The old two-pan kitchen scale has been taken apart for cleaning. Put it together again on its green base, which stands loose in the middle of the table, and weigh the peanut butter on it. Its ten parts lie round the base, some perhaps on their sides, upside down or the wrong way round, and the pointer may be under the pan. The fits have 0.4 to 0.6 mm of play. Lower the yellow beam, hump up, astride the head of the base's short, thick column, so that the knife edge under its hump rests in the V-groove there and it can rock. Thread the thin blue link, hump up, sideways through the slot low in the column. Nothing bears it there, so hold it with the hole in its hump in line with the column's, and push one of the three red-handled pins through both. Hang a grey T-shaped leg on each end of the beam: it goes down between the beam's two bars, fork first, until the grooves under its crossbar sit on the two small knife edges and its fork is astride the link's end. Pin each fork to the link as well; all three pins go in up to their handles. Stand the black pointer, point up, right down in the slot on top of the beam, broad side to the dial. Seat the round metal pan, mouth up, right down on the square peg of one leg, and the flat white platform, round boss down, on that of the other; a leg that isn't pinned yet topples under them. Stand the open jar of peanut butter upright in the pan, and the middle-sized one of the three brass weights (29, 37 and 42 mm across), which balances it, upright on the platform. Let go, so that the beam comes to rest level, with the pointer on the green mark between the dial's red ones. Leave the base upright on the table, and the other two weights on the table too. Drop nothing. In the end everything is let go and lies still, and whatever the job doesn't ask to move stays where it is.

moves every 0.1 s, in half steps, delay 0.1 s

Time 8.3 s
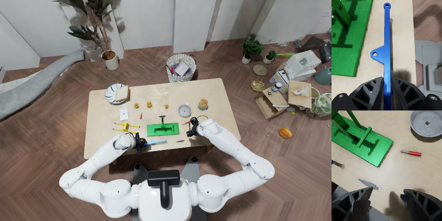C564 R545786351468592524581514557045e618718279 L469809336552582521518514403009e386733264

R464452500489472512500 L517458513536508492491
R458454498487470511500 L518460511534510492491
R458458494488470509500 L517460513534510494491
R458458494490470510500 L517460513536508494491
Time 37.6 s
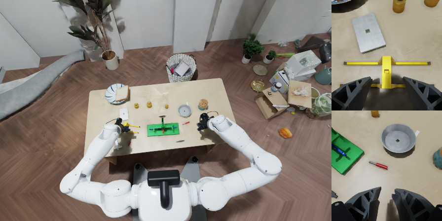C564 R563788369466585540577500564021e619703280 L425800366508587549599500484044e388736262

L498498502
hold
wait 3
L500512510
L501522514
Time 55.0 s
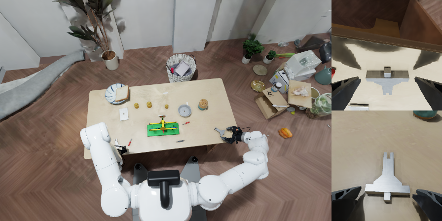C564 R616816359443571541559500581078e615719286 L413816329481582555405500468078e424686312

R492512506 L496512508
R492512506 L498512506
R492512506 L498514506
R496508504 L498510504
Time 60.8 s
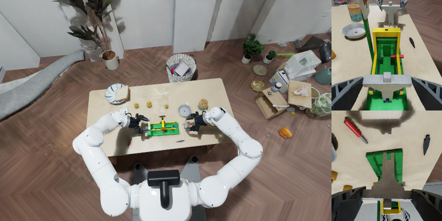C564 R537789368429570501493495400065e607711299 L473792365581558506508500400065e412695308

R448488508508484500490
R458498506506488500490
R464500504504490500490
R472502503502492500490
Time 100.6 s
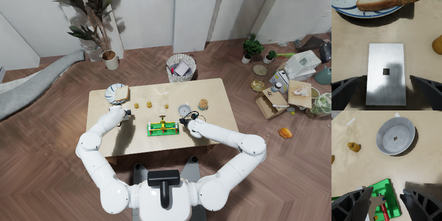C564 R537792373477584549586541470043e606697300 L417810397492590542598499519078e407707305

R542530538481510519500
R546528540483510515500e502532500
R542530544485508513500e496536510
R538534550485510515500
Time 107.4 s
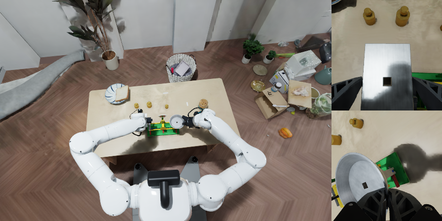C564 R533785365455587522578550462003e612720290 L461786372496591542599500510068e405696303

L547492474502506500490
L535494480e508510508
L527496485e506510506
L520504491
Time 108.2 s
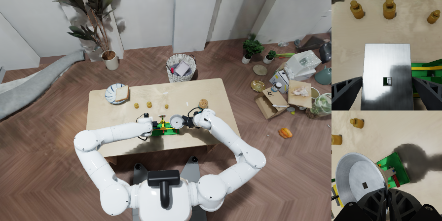C564 R533784365455587522578550462003e612721290 L471788366497590543600500508068e408698306

Re498514496 L506512498
R496502498 L506510498
L502506500
hold
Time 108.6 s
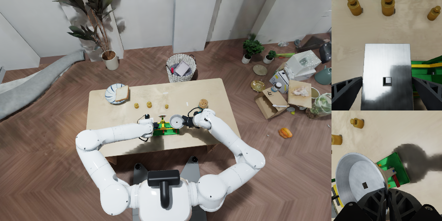C564 R533784365455587522578550462003e611722290 L472790366497590543600500508068e409699306

hold
hold
hold
hold
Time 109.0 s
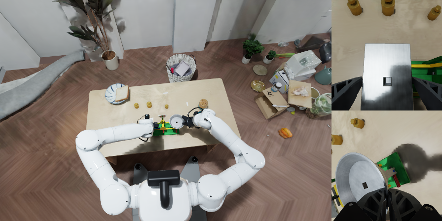C564 R533784365455587522578550462003e611723290 L472790366496590543600500508068e409699306

hold
L502506500500500500505
L506512502500500498500
L506516500
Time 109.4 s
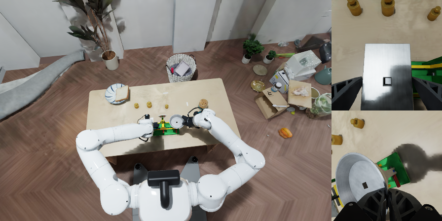C564 R533784365455587522578550462003e611723290 L472791366497590543600500508068e409700307

L504516500
L502514498
L500510498
L500510500
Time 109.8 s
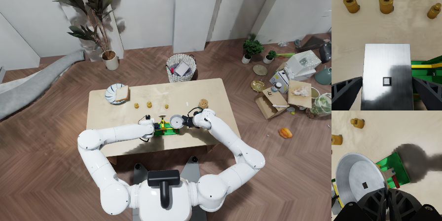C564 R533784365455587522578550462003e611723290 L473794366497590543600499508068e410701307

L500512500
L500514498
L498520496
L498514496
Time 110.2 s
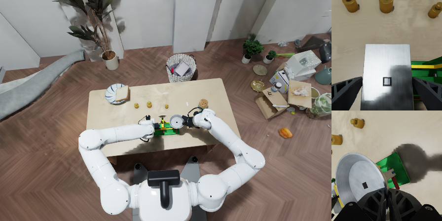C564 R533784365455587522578550462003e611723290 L473796366497590543600499508068e411702308

hold
hold
hold
hold
L500502500500500500514
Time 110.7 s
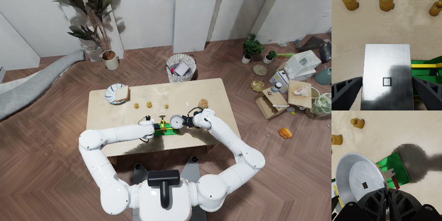C564 R533784365455587522578550462003e611723290 L473797366497590543600499508068e411703308

L500502500500500500511
L500500498500500500507
hold
hold
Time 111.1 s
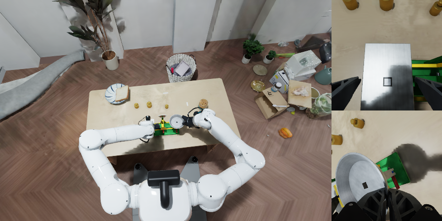C564 R533784365455587522578550462003e611723290 L473797366497590543600499508078e411703308

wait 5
R500506500500502502498
R498512500
R500516500
R502516500
R500518500
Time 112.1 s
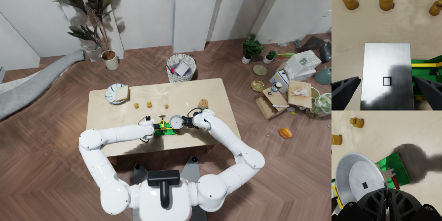C564 R533786365455586522577551462003e611724290 L473797366497590543600499508078e411703308

R500518498
R500516498
R500516500
R500518500
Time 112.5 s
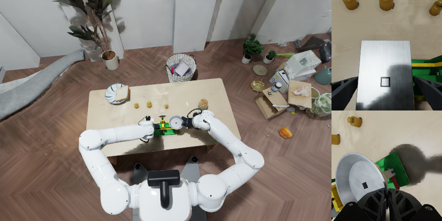C564 R532789365455586522577551462003e611725290 L473797366497590543600499508078e411703308

R500516500e496518496
R502510500e498516496
R500506498
hold
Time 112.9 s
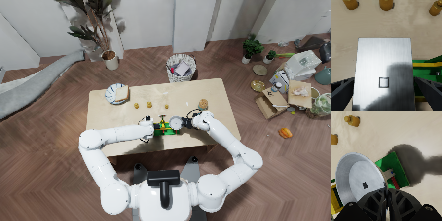C564 R532791365455586522577550462003e610727290 L473797366497590543600499508078e411703308

hold
hold
hold
hold
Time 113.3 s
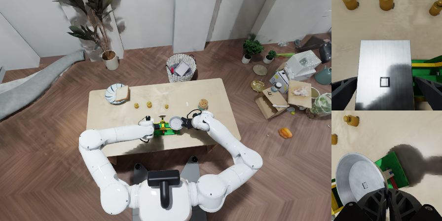C564 R532791365455586522577550462003e610727289 L473797366497590543600499508078e411703308

hold
R500500500500502500518
R500500500500502500518
R500500498500500500512
hold
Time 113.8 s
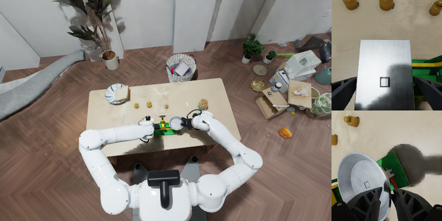C564 R532791365455586523577550461019e610727289 L473797366497590543600499508078e411703308

hold
hold
hold
hold
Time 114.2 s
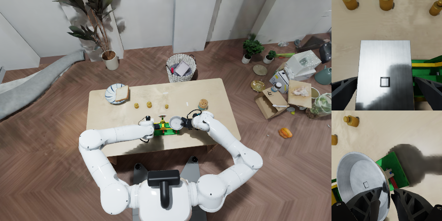C564 R532791365455586523577550461019e611726289 L473797366497590543600499508078e410702308

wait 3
R514476497 L500472490
R528452491 L499444480
R543460518510496492540 L487450513506502500495
R548486538517492485540 L470470545508502500495
R542498540515492485540 L464482550508500500490
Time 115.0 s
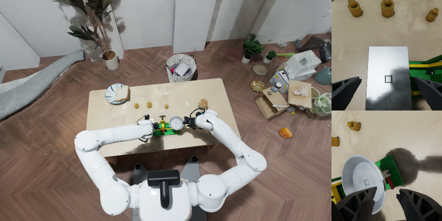C564 R539786365458587524580549465043e613724287 L471789367497589545600499507075e408699305

R540504542515492485526 L463488554508498500490e486510491
R538508546515492485513 L463494558508500500490e490516494
R538510542515494485500 L463496556508500500494
R538508544515492485500 L463506556506498500500
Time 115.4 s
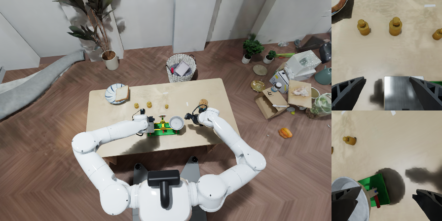C564 R547787374467589532587542475078e612723288 L463786378497586551600500507062e405700304

R540510544515492485500 L461516558506498500500
R538510544515494485500 L461520554506500500500
R538510542513492485500 L466528550506500500500
R538510544515490485500 L466536550508500502500
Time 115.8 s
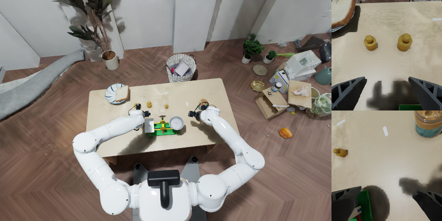C564 R556789383475588540593533484078e611724290 L456788390497583556600499507060e406702304

R540510544515492485500e492514506 L468538547506500502500e510534508
R538512542513494485500e492514506 L470542545504500500500e510538508
R538512544515494485500 L472546545506500498500
R538512540515492485500 L472546543506500500500
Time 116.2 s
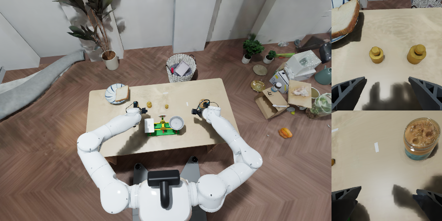C564 R564791392483586548597523493078e610726291 L449795401496580560600499507060e408708306

R538512540513492485500 L470548543504498502500
R538512540513492485500 L472546543504498502500
R532508536511494486500 L474540537504500500500
R525506525508496490500 L481530525504500500500
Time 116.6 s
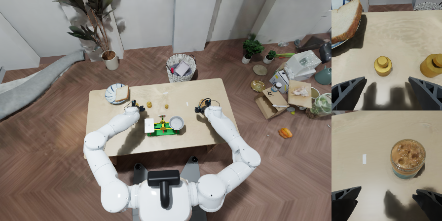C564 R572794400489582556599512501078e608727293 L444804410496577563600500507060e412714308

R519504525508496492500 L489516512
R521506523506496492500 L500506500
R517504521506496492500 L504502500
R515502519506498494500 L504502500
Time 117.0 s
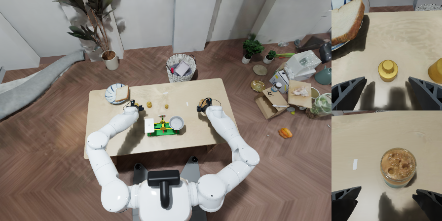C564 R576795405492580560600506505078e607727294 L441806412495576564600500508060e414716309

R511502515504498496500
R511500513504498496500 L504502498
R509500512504498496500
R509502512504498496500
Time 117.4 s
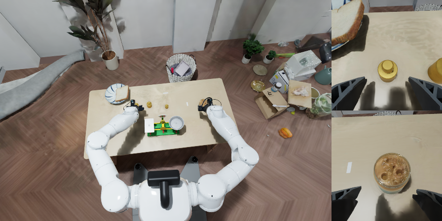C564 R579795407494578562600503506078e607727294 L441806412495576564600500508060e414716309

R509502512504498496500
R506500508
R502498504
R500498504
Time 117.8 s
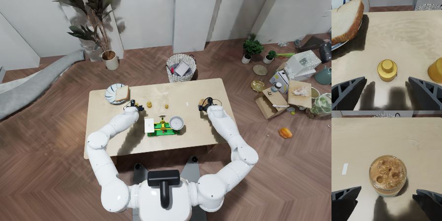C564 R581796409495577564600501507078e607727295 L442807412495576564600500507060e414716309

R500498504
hold
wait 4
R499514512 L499516514
R497530526 L497532526
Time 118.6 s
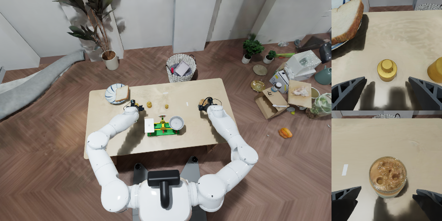C564 R581796410495577564600500508078e606728296 L442807413496576565600499507060e415717309

R497540530 L493538526
R497536528 L489532522
R501522516 L493520514
R499516514 L493514512
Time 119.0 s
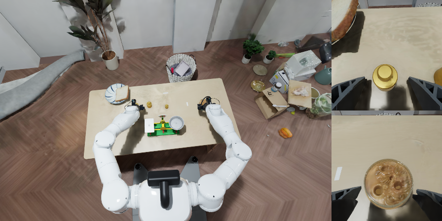C564 R580803415495577564600501508078e600730300 L442813417496576565600499507060e421721312

R501516516 L495512512
R497518514 L496512510
R500514510 L496510508
R500512510 L496506504
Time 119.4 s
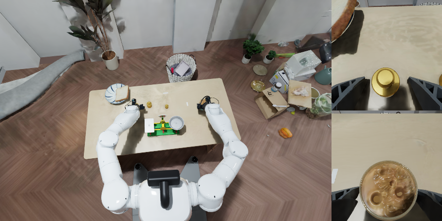C564 R580806418495577564600501508078e597732303 L442816420496576565600499507060e424724313

R500512510 L496502500
R500512510
R500512508
R502506506 L496500500
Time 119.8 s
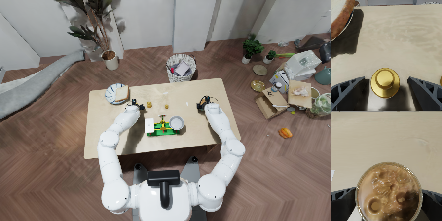C564 R579809420495577564600501508078e594732305 L442816420496576565600499507060e425724313

R502502502500500500460 L496500500500500502460
R500500502500500500460 L496500500500500500460
R500500500500500500460 L498500500500500500460
R500500500500500500460 L498500500500500500464
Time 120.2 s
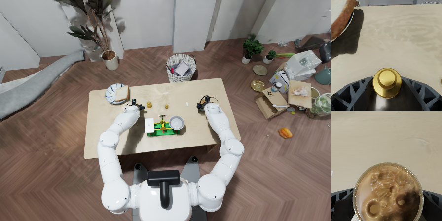C564 R580809420495577564600501508071e593733306 L441816420496576565600500507037e425724313

R500500500500500500460 L498500500500500500464
L498500500500500500464
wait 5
R490466496 L506466492
R482434493500498500490 L511432482500502500490
R452408494504494500490 L532408467502506498490
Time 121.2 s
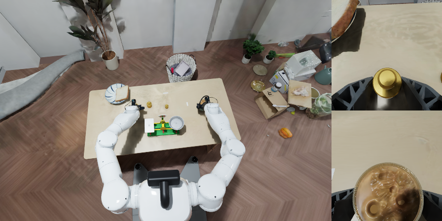C564 R579806419495578563600500508071e595732305 L441813417495577563600501507037e421721312

R431404487504492500490 L549408446502510498490
R413410480504488502490 L557412433502512498490
R417410480504488502490 L557412431502512498490e440464459
R417418470502488502490 L557418427502514496490e446476457
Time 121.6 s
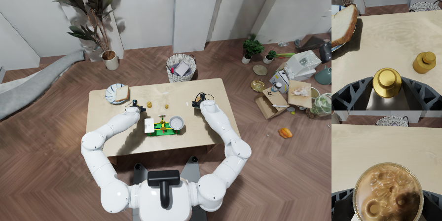C564 R565790414492577563599500514071e600728302 L448797405498577563600501501037e409710306

R416420462502488502490 L562424423502514496490
R430440459502490502490 L555444432502512498490
R442456461504492502490 L551460442504510498490
R452466458502494500490 L541468444502508498490
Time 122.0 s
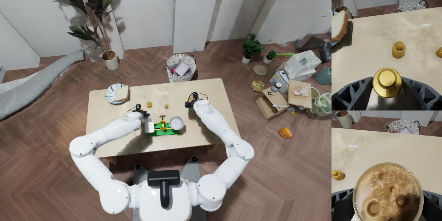C564 R550777406487577562598500521071e602726301 L458785390504577564600501493037e401706299

R465476472 L530478463502506498490
R467480468502496500490 L530484463502506498490e489508487
R464484456502494500490 L534488452502508500490e487512485
R450484448502492502490e512486491 L545490438502510498490
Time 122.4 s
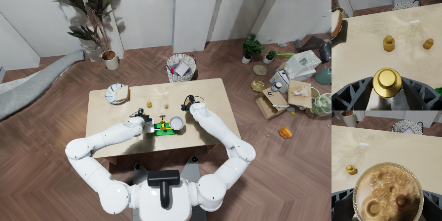C564 R542774398485577562597500524071e603725300 L464782380507577564599501489037e398706296

R470486467e510484496 L532492459502506498490
R472488465502496500490 L523498469500506498490
R466488452502496500490 L524504467
R455492440500492500490 L528508459502506500490
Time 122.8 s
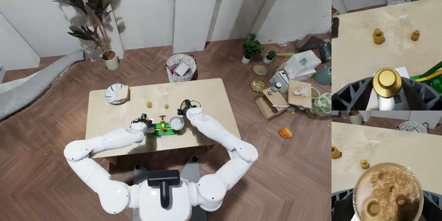C564 R535772389483577562596500527071e605724298 L469782371510577563599500484037e396707295

R472494463 L521504473
R474494465502496502490 L510500490
R472494461502498500490 L502496502
R468496456500494500490 L502496502
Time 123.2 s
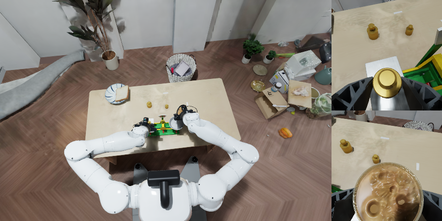C564 R529771380481577561595500530071e606724297 L472783367512577563598500481037e396707295

R474494467 L502496502
R481494473 L502496502
R489496485
R490504492
